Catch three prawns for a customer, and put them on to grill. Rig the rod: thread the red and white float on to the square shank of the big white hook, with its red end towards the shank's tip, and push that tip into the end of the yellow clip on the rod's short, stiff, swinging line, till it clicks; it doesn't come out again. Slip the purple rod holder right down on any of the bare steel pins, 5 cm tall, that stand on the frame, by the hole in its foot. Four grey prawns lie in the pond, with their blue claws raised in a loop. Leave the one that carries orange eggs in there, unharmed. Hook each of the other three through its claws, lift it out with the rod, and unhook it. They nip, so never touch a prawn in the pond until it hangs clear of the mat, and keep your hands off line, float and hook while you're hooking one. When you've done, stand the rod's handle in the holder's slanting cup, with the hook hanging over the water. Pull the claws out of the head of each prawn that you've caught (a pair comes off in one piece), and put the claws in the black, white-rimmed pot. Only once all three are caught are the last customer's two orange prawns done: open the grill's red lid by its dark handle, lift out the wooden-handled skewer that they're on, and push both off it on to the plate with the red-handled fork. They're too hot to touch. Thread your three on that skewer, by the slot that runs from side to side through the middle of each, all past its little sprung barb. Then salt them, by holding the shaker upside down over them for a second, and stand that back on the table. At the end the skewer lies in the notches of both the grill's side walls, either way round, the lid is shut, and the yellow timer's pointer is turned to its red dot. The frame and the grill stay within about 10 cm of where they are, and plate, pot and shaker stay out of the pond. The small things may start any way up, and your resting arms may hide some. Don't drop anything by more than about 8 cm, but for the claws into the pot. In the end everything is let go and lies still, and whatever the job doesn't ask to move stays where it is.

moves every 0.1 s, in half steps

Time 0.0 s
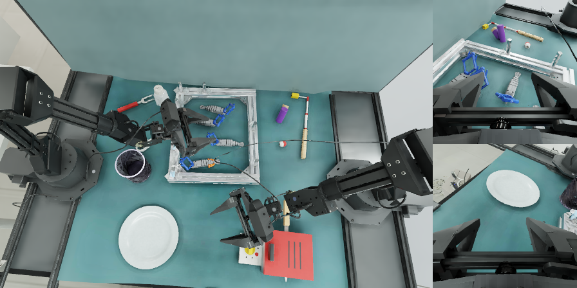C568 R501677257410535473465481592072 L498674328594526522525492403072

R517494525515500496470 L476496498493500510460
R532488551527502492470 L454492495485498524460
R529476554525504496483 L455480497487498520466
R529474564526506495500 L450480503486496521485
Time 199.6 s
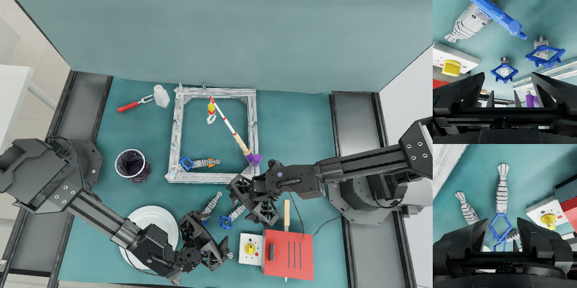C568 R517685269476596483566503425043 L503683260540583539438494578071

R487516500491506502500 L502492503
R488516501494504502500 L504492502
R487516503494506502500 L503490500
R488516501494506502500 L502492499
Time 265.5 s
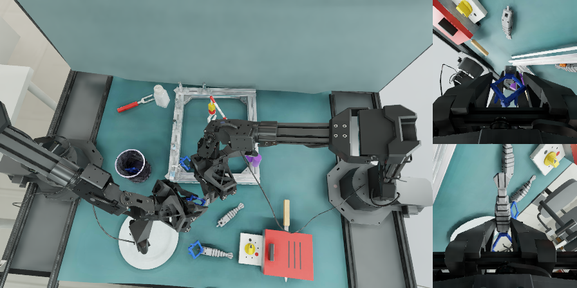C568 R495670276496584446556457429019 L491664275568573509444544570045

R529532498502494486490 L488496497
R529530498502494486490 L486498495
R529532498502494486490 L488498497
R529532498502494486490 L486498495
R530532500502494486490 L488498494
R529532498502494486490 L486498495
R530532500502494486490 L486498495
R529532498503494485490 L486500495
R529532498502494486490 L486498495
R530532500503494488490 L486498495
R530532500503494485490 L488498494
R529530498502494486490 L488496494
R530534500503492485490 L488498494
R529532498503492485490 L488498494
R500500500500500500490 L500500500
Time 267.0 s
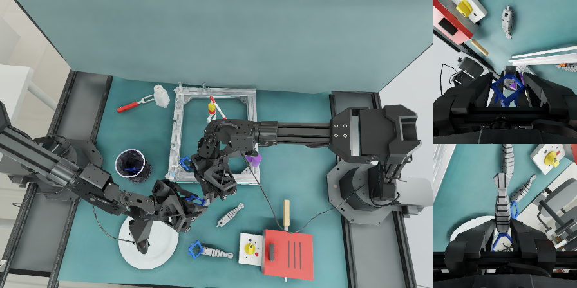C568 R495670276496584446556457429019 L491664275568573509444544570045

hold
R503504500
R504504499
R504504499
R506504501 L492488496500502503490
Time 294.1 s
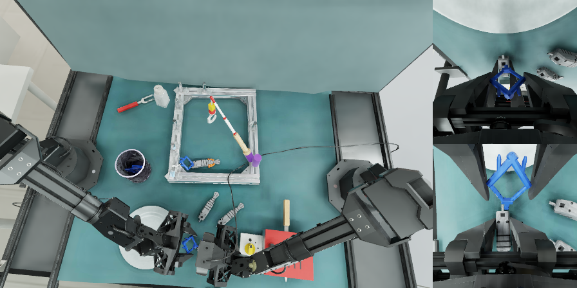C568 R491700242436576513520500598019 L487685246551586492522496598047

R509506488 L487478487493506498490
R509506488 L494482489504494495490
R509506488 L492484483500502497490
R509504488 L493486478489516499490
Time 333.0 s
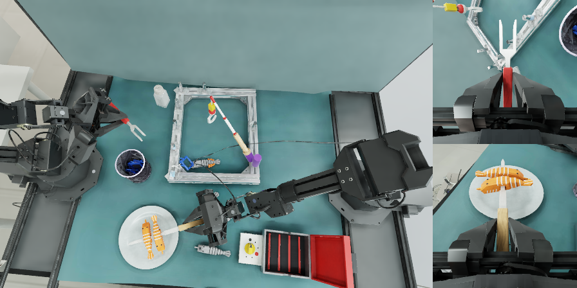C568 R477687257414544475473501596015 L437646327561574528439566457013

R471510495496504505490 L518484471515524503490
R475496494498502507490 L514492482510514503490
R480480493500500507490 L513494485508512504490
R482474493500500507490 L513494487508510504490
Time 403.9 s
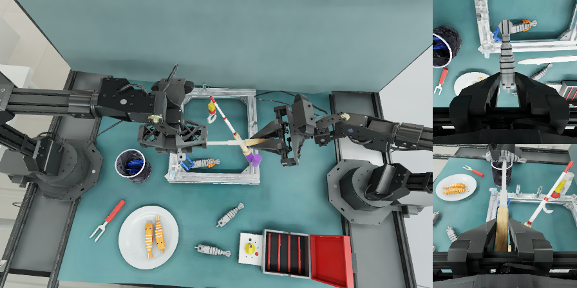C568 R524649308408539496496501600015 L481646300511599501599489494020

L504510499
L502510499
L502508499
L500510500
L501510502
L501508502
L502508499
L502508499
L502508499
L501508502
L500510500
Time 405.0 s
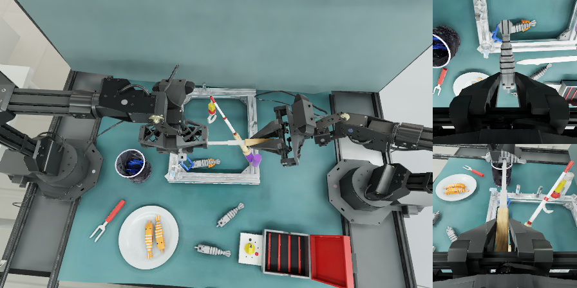C568 R524649308408539496496501600015 L481646299511599501599489494020

L500508500
L500508500
L500506500
L500508500
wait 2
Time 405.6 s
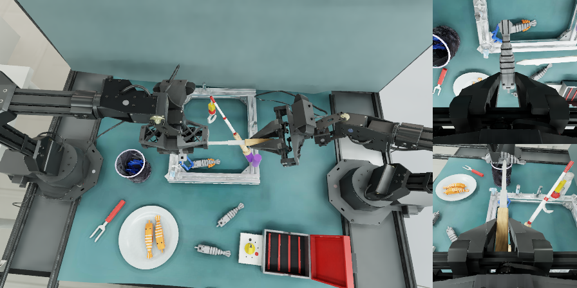C568 R524649308408539496496501600015 L481647299510599501599490494020

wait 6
L499496498
L497492500500500497490
L498492501
L497492500
L499492498
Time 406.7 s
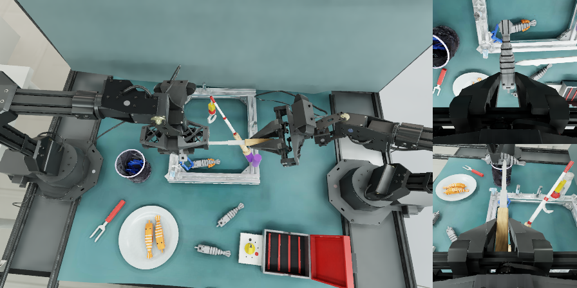C568 R524649308408539496496501600015 L481647299511599501599490494020

L503494500502500496490
L504492502
L507494502501498494490
L508492501500500493490
L511492501501500492490
L510492500501500492490
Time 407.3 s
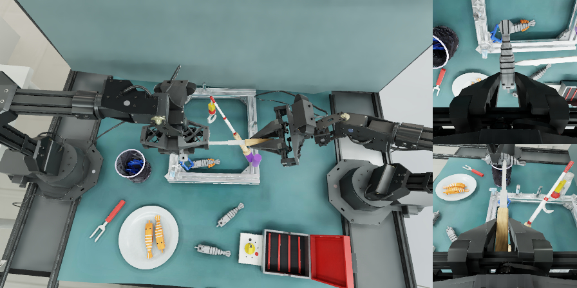C568 R524649308408539496496500600015 L482647299511599501599489494020

L510492500501500492490
L508494501500500493490
L508490501501500492490
L510490500501500492490
L510490500501500492490
L508492501500500493490
L508490501500500493490
L510490500500500493490
L509492498500500493490
L509492498500500493490
L508492501500500493490
L510490500501500492490
L509490498501500492490
L509492498500500493490
L510490500501500492490
L510488500501500492490
L510488500500500490490
L511486501500500490490
L511486501500500490490
L512486499500500490490
L510486500500500490490
L510486500500500490490
L510486500500500490490
L512484499500500490490
L511486501500500490490
L513484500500500490490
L512486499500500490490
L512486499500500490490
L510486500500500490490
L510486500500500490490
L510486500500500490490
L510486500500500490490
L512484499500500490490
L510486500501500492490
L511486501500500490490
L513486500500500490490
L510486500501500492490
L512486499500500490490
L511484501500500490490
L510482500500500490490
L511480501501500489490
L511478501500500487490
L511478501500500487490
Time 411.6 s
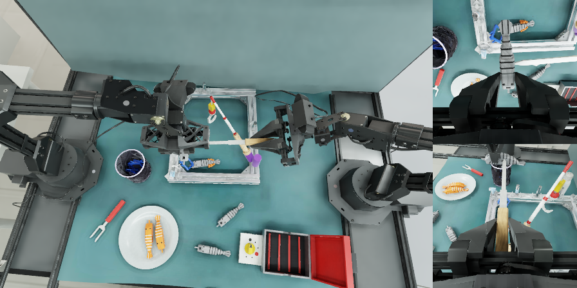C568 R524649308408539496496500600015 L482647299512599501599488494020

L510476503500500487490
L508482501500500490490
L511480501500500490490
L508484501500500490490
L510482500500500490490
L511482501500500490490
L511482501501500489490
L508482501500500490490
L511484501500500490490
L510484503500500490490
L511484501500500490490
L511484501500500490490
L510482500500500490490
L510484503501500492490
L510482500500500490490
L510482500500500490490
L503484500501500494490
L497486502500500497490
L496486501
L495484504
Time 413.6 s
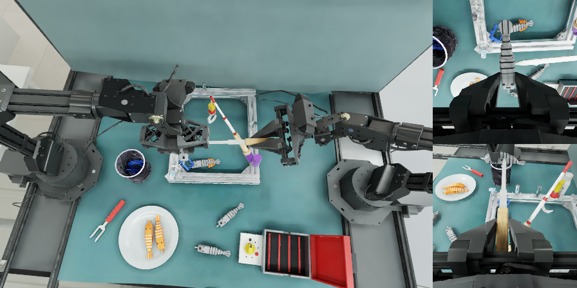C568 R524649308408539496496500600015 L482646299513599501599487494020

L495482504
L497482502
L496484505
L498484504
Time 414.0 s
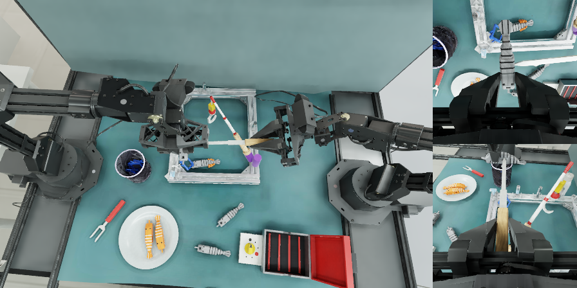C568 R524649308408539496496501600015 L482646299513599500599487494020

L497486502
L498486504
L498486504
L498486504
L498486504
L498486504
L498486504
L498486504
L498488504
L498492501
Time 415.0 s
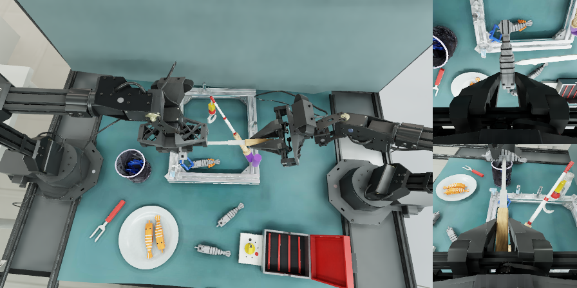C568 R524649308408539496496501600015 L481645300514599501599486494020

L500494503
L500494503
L500496503
L500494500
L500494500
L500496500
L500496500
L500496500
L500496503
L500496500
L498496501503498500490
L500500503
L501502502501500502490
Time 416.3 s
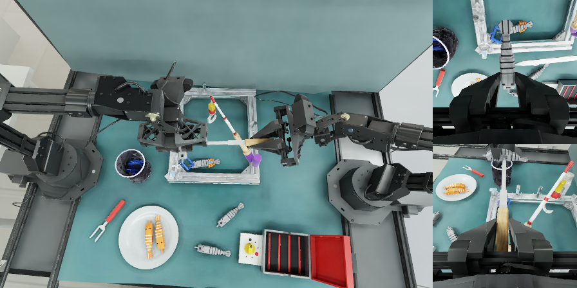C568 R524649308408539496496501600015 L481645300514599501599486494020

L502504499
L503504498
L500504497
L502504499
L502504499
L502504499
L502504499
L500504497
L502504499
L502504499
L502504499
L500504497
L500504497
L502504499
L502504499
L502506496
L502508496501500504490
L502508493
L502508496
L502506496
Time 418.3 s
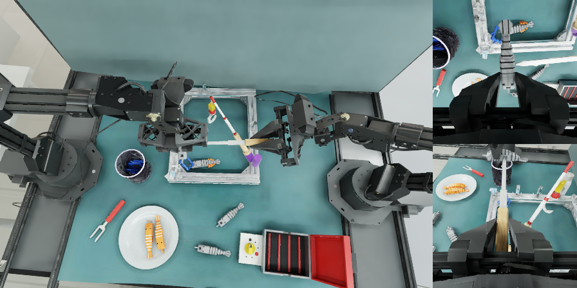C568 R524649308408539496496501600015 L481645300513599501599487494020

L502506496
L504506495
L504506495
L502508496
L502508496
L502508496
L502508496
L502506496
L503506498
L500504497
L502502499
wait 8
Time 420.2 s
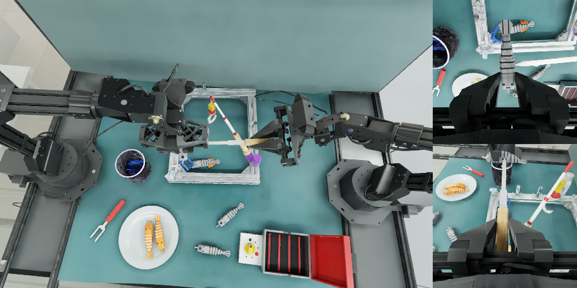C568 R524649308408539496496501600015 L481646300512599502599488494020

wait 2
R500502500
R500504500
R502506499
R503504500
R502506499
R502504499
R502504499
R502506499
R502506499
R502506499
R502504499
R502504499
R502506499
R502504499
R502506499
R502506499
R503508500500500497490
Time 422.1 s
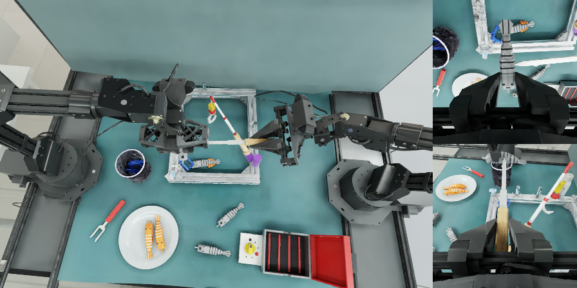C568 R523649308408538496496500600015 L481646300512599502599488494020

R503508498
R503506500
R503506500
R502506499
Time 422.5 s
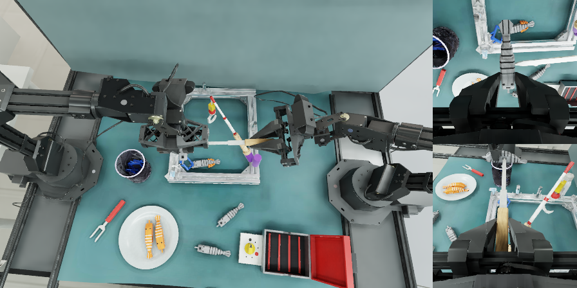C568 R524649308408539496495500600015 L481646300512599502599488494020

R502506499
R502504499
R503504500
R503504500
R503504500
hold
R502504499
R502504499
hold
L507498500499500496490
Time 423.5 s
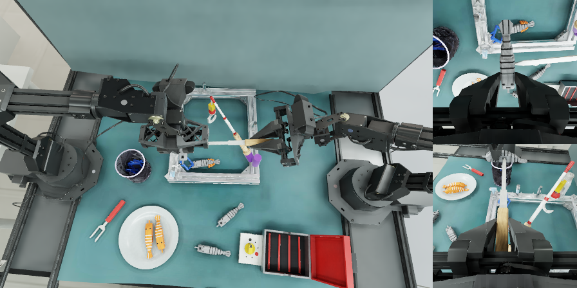C568 R524649308408539496495500600015 L481646300512599502599488494020

L513500500500500493490
R502504499 L517498499500500490490
R502504499 L513498500501500494490
L507500500
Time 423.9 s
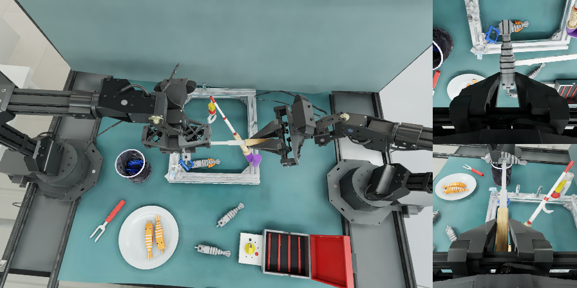C568 R524649308408539496495500600015 L484646300516599502599484494020

hold
hold
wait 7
L509498498
L519498498
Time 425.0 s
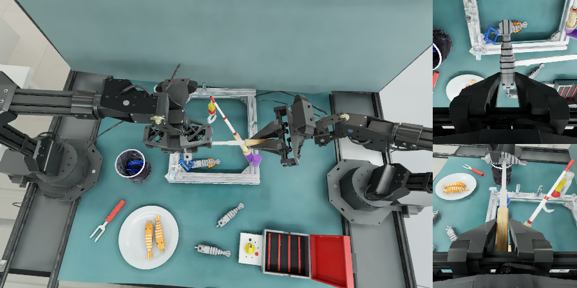C568 R524650308408539496496500600015 L485646300516599502599484493020

L523500500500500510490
L528500501501500514490
L533496500502500516490
L530498500502500516490
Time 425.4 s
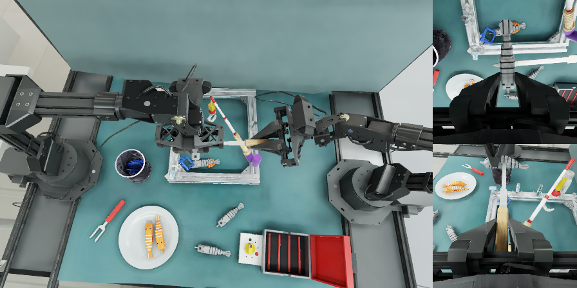C568 R524650308408540496496500600015 L490646300508600503600492494020

L528500501501500512490
L530500500500500507490
L534498499
L534498499
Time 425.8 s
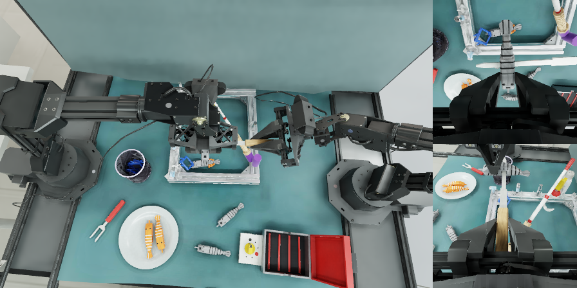C568 R524650308408540496496500600015 L496646300504600503600496494020

L534498502
L534498502
L530498500
L527498499
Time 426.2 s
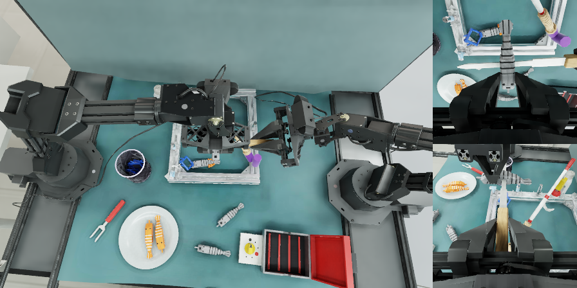C568 R524650308408540496496500600015 L503647300504600503600496494020

L522496499
L512498499
L509498498
L510498500
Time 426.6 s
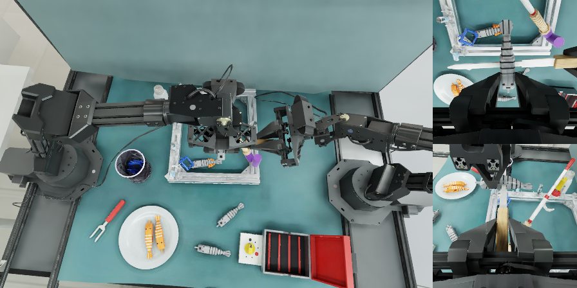C568 R524650308408540496496500600015 L506647300504600503600496494020

L512498499
L512498499
L510498497
L504498499
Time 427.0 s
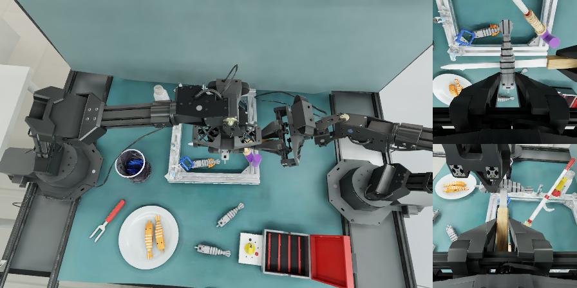C568 R524650308408540496496500600015 L508647300503600504600497494020

L500496497
hold
hold
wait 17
L500498500500500500514
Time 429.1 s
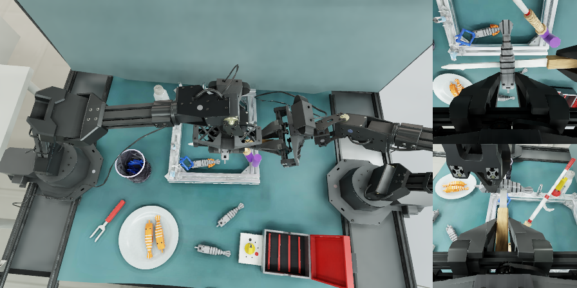C568 R524650308408540496496500600015 L508647300503600503600497494021

L500498500500500500507
hold
hold
hold
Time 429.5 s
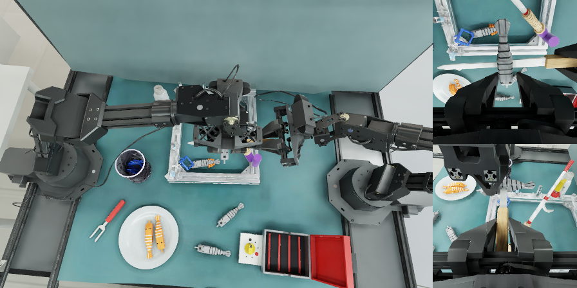C568 R524650308408539496496500600015 L509646300504600503600497493026

R502504499
hold
L496472501
L493442500
L493440478500514500514
L491454459500526503514
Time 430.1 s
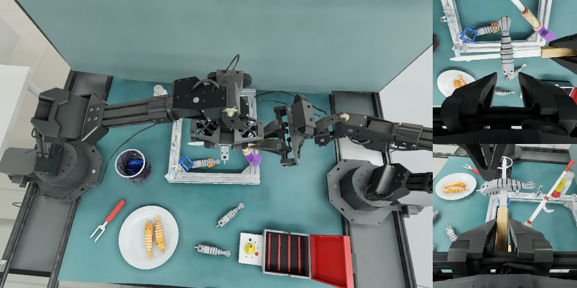C568 R524650308408539496495500600015 L508638299504600503599496490035

L499492436500538503508
L503522422500544503500
L506526445500530500500
L504540452498528501500
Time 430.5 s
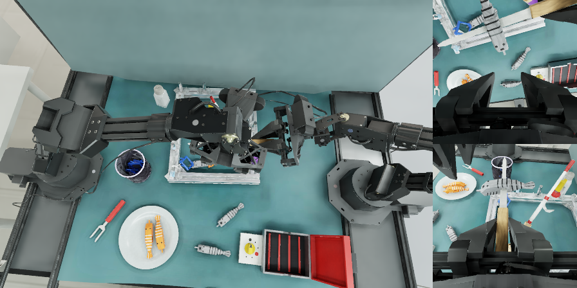C568 R524650308408539496495500600015 L508638287505600502594496467039

L505556454500530503500
L504554456500528503500
L502558450500530503500
L501568449500530503500
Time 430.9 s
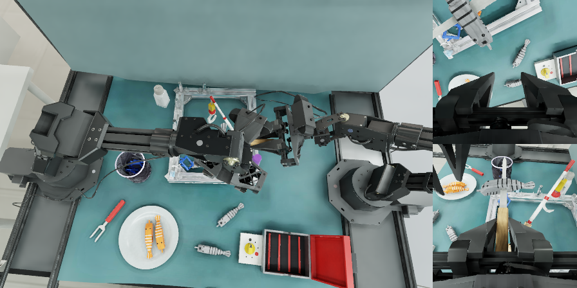C568 R524650308408539496495500600015 L508647280505600500587496451039

L502576450501530504500
L499554466501520504500
L498558468501520504500
L500568467500522503500
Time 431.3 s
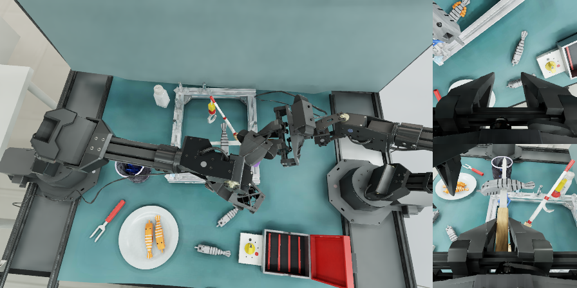C568 R524650308408539496495500600015 L509656273505600500579496439039

L501580459500526503500
L499564466500520503500
L497566467501520504500
L498572468501518504500
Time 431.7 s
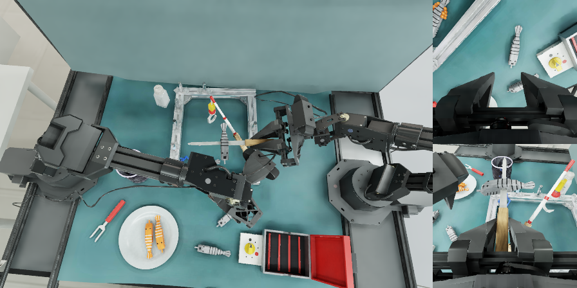C568 R524650308408539496495500600015 L509667267504600499571496430039

L498580468501520504500
L497566472500516503500
L494558482500512503500
L495550486500508503500
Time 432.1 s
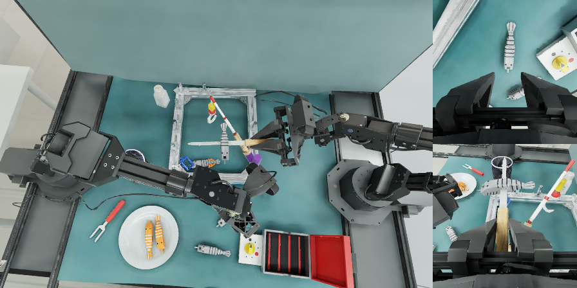C568 R524650308408539496495500600015 L509677263504600498565496424039

L494546492500506503500
L494538492501506502500
L494532492501506502500
L492528493501506504500
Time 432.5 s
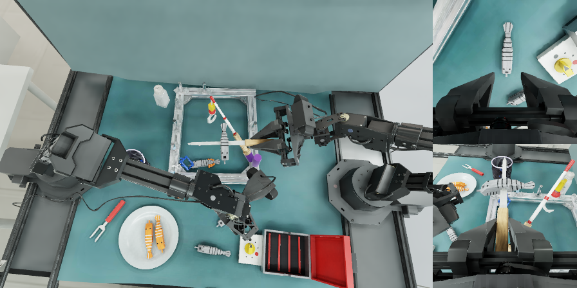C568 R524650308408539496495500600015 L510682262504600498563496422039

L491528494
L494526495
L492522493501504502500
L494522495
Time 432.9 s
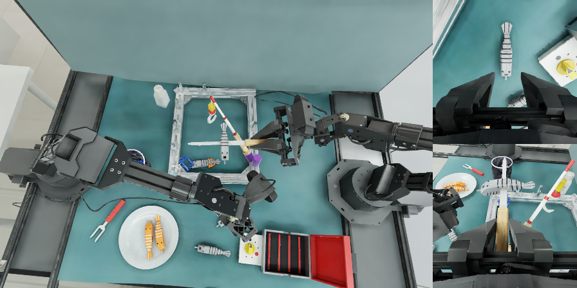C568 R524650308408539496495500600015 L510685262504600498562496421039

L492516496
L492512499
L492510499
L492508499
L493510500
L492510499
L492510499
L493508500
L492508499
L493508500
L493506500
L493508500
L493508500
L493506500
L492506499
L493508500
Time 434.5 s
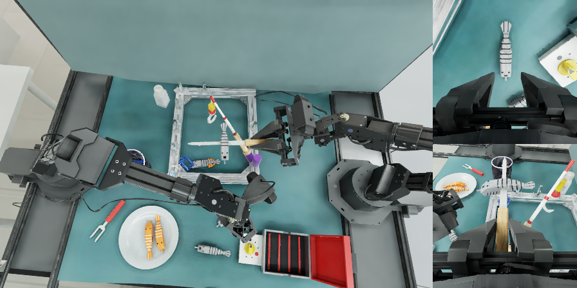C568 R524650308408539496495500600015 L509686261503600498561497421039

L493506500
L496502501
hold
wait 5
L496516498
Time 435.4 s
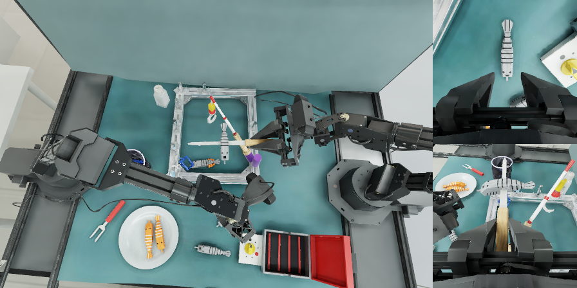C568 R524650308408539496495500600015 L508687261502600499561498421039

L494530495
L494538495
L495536496497500500500
L496526498
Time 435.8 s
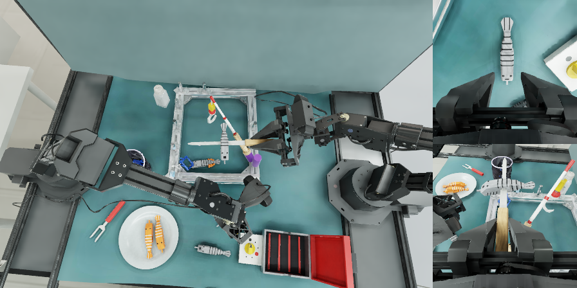C568 R524650308408539496495500600015 L507692260503600498560496420039

L497524500
L498524501
L500526500
L498528501
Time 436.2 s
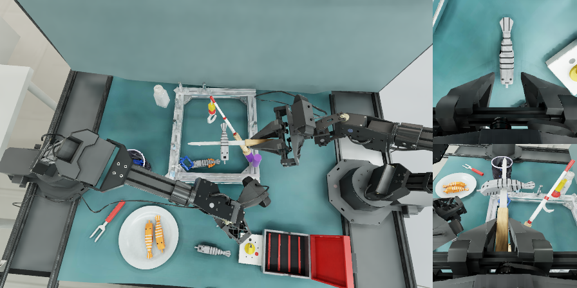C568 R524650308408539496495500600015 L507695260504600498560496420039

L498524501
L497526502
L500520503
L498514504
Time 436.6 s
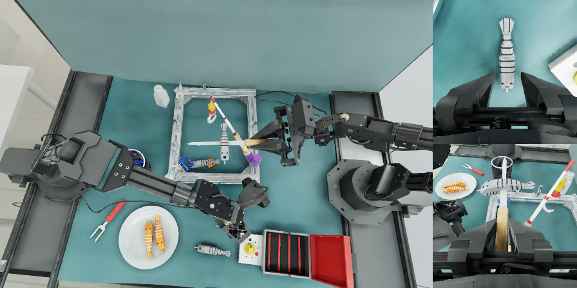C568 R524650308408539496495500600015 L507697260504600498560496420039

L500510503501498502468
L500508503501498502468
L500510503501498502481
L500508503500498500489
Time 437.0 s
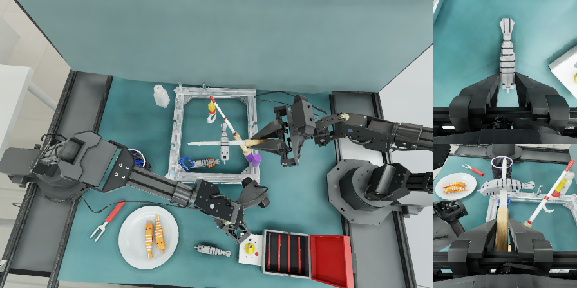C568 R524650308408539496495500600015 L507697260504600498560496420020

L498508501501498502489
L498510501500498503489
L497508502
L501506502
L498508501
L500508503
L500508500
L500508500
L500508503
L500508500
L500508503
L500508500
L500508500
L500508503
L498508501
L498508501
L498472501
L497438502500496500490
L493398510497492492490
L495360514494490482490
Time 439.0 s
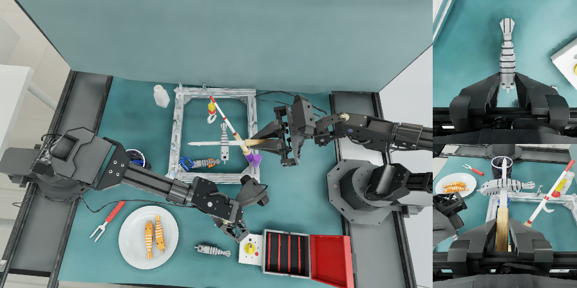C568 R524650308408539496495500600015 L505689261503600498561497421020

L489348521493486480490
L478356527494484482490
L474364535492480483490
L472366539492480483490
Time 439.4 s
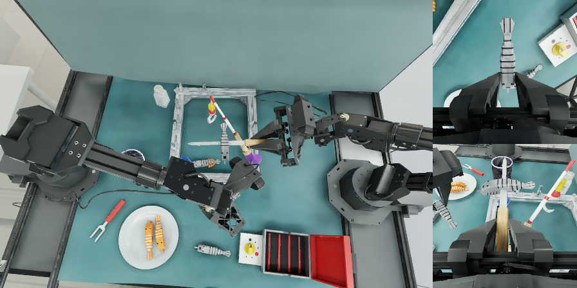C568 R524650308408539496495500600015 L502665264514599495566487426020

L469368539492478483490
L466372541492476483490
L463376544492476483490
L460378546491474482490
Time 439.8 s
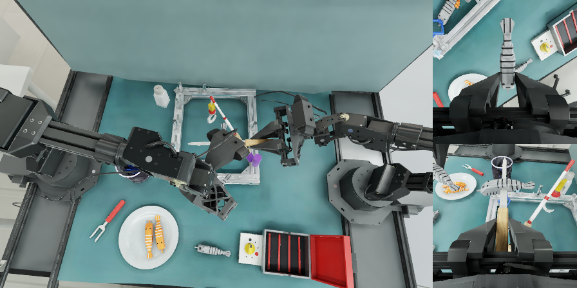C568 R524650308408539496495500600015 L496643270524597493574477436020

L453384554492470483490
L447390559491466484490
L445420560492466493490
L445444563494466499490
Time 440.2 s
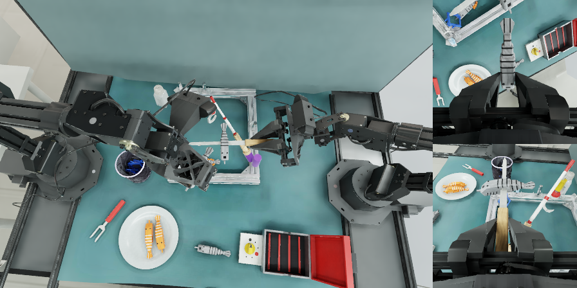C568 R524650308408539496495500600015 L487625279533594494582468452020

L453468554495470504490
L450492553497468510490
L448514557498464517490
L463520544498474514490
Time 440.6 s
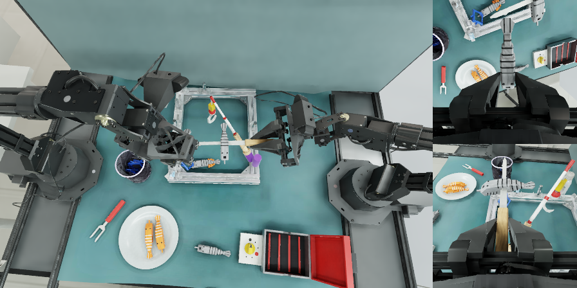C568 R524650308408539496495500600015 L479623287528596497591472469020

L468534540499476518490
L465548540498474524490
L473542533500478520490
L474550532500478523490
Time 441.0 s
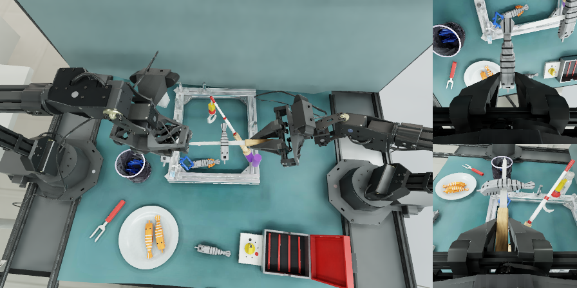C568 R524650308408539496495500600015 L474629293518598500597483481020

L472562532501478527490
L475556527501482524490
L487566525501482527490
L495572524502482529490
